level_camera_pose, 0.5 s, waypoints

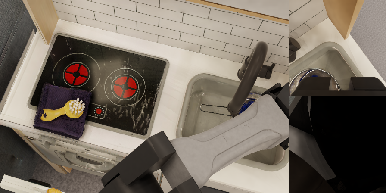R 253 809 231, 30 91 28, 64 3 -77, 4. Camera 916, 0 93 36, 100 0 0
R563702308530591528564503423004

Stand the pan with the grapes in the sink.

R563716308530591528563503423000
